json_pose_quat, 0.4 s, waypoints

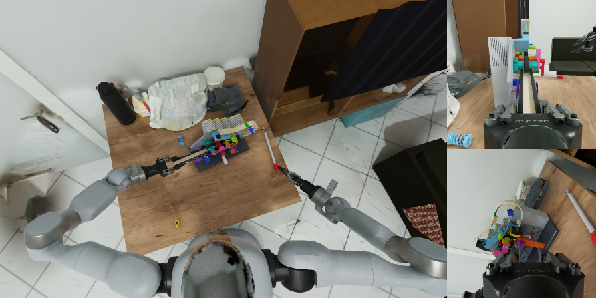R 380 -294 173, 72 65 -26, 2 -38 -92, 33. L 462 161 139, 32 -91 -26, -94 -34 1, 36. Camera 78 -21 1264, 36 -2 -93, -8 -100 -1
{"right": {"position": [0.380, -0.294, 0.173], "rotation": [0.513, -0.764, 0.211, -0.329], "gripper": 0.033}, "left": {"position": [0.462, 0.161, 0.139], "rotation": [0.354, 0.649, -0.454, 0.497], "gripper": 0.036}}

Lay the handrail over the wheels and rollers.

{"left": {"position": [0.467, 0.149, 0.139], "rotation": [0.353, 0.649, -0.455, 0.497], "gripper": 0.000}}
